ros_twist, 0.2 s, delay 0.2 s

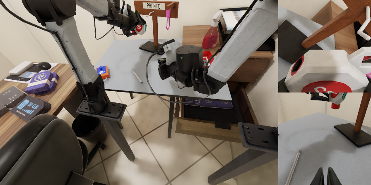R 227 90 117, 74 66 -16, 67 -74 6, 7. L 456 244 175, 73 -45 -52, -2 -76 64, 72. Camera -241 4 438, 62 29 -73, 28 -95 -14

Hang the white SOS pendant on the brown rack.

right_twist: {linear: {x: 0.000, y: 0.000, z: 0.000}, angular: {x: 0.00, y: 0.00, z: 0.00}}
right_gripper: {position: 0.007}
left_twist: {linear: {x: 0.015, y: -0.011, z: 0.004}, angular: {x: 0.00, y: -0.02, z: -0.03}}
left_gripper: {position: 0.031}
